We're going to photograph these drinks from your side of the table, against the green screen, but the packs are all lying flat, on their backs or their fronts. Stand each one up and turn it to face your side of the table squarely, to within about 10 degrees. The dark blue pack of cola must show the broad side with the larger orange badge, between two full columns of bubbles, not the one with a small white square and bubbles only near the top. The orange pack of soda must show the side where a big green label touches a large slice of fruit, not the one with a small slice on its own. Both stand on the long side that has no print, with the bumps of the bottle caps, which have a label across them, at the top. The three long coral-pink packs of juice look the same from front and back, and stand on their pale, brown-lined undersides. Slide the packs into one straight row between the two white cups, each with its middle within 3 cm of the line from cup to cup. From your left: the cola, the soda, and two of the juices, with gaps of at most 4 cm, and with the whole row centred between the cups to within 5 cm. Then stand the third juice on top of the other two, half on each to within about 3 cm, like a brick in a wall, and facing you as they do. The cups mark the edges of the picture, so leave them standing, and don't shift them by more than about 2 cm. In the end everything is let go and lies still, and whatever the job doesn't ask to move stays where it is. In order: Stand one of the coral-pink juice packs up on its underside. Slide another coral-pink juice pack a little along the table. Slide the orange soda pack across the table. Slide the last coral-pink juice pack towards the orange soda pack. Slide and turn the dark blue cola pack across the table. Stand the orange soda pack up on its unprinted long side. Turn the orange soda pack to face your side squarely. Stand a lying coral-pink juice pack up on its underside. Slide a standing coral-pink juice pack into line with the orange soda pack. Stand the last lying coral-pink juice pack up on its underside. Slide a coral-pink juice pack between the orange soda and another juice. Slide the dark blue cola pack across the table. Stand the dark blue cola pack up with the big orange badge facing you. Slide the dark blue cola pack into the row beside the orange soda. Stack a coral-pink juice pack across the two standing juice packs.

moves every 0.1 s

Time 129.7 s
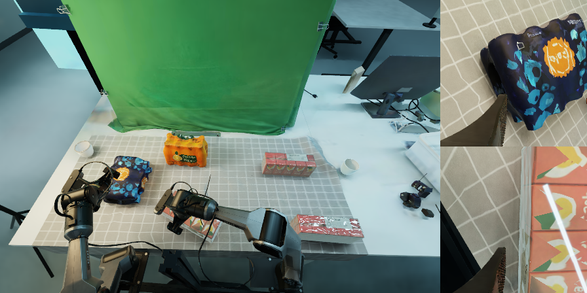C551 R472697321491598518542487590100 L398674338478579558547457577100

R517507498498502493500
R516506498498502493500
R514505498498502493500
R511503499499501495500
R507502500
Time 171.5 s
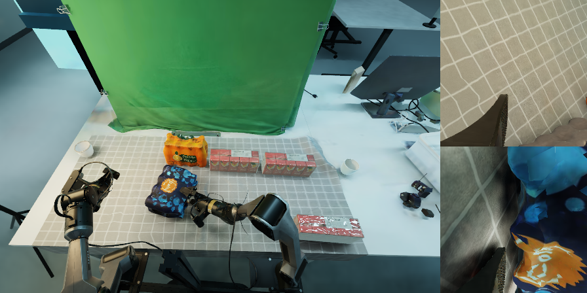C551 R470709347419534548467406510100 L398674338479579558547456577098

R500499500500500501481
R501501500500500500486
R501501500500500500487
R501501500500500500488
R499501500500500500491
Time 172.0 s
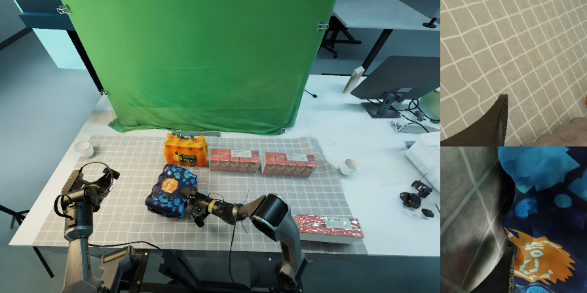C551 R470708347419533549467406509086 L398674338479579558547456577098

R498503500500500500495
R499503500
R499503500
R499503500
R499503500
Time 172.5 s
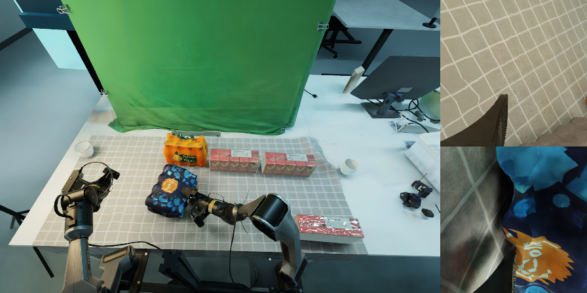C551 R470708347419532549468406509083 L398674338479579558547456577098

R499502500
R499502500
R499502500
R499502500
R499502500
R499502500
R499502500
R499502500
R499502500
R500502500
R500502500
R499502500
R499502500500499499517
R500502500500499499517
R500502500499500500511
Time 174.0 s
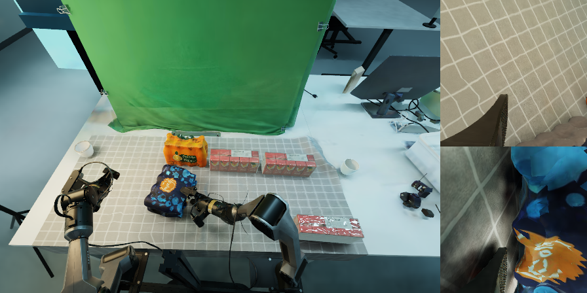C551 R470709347419533549467406509098 L398674338479579558547456577098

hold
R500497500
R500497500
R503498499500500500500
R506498498
R508499497500500499500
R510499496
R510499497500499498500
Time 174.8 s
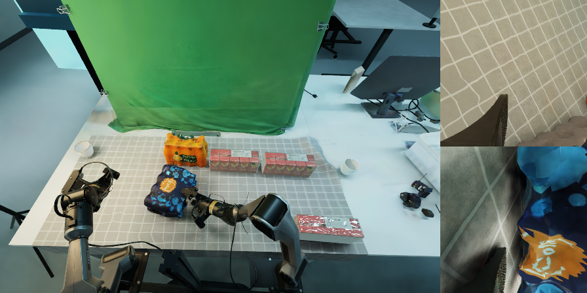C551 R471710346419535548466406510099 L398674338479579558547456577098

R511499498500500497500
R512498498499500496500
R512499498499500496500
R512499499499500495500
R512499499499500494500
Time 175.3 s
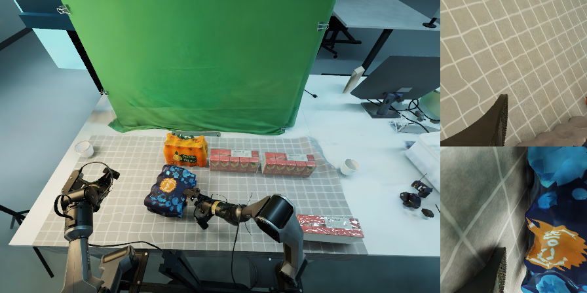C551 R474710345421540547461409511099 L398674338479579558547456577098

R512499499498500491500
R511500498497500489500
R517487497496501487500
R522473496496501485500
R518476497497501490500
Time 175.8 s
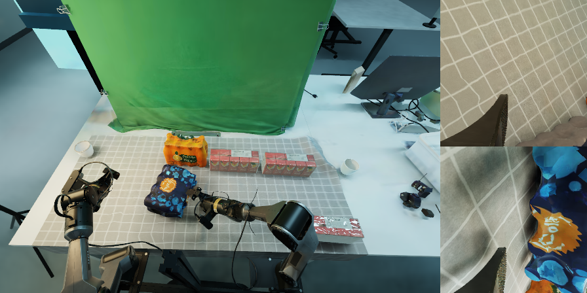C551 R480706343428554544447417516099 L398674338479579558547456577098

R511485501499501495500
R506495502
R504497503
R502495503
R502495503
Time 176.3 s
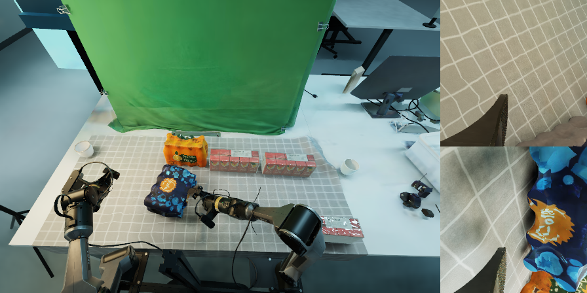C551 R481704343430557544444419517099 L398674338479579558547456577098

R502496502
R501498501
hold
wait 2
R491505503501500502500
R483508506501500504500
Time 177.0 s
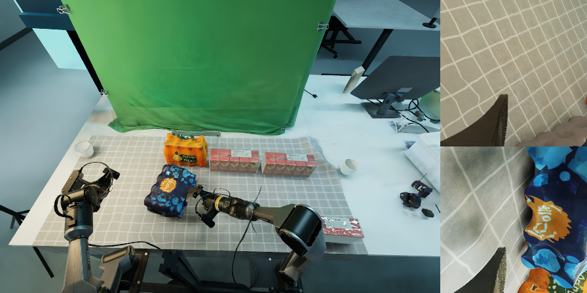C551 R481704344430556545445418516099 L398674338479579558547456577098

R483508505501499504500
R482509504501499504500
R482508503500499504500
R482508503501499504500
R485507502500500504500
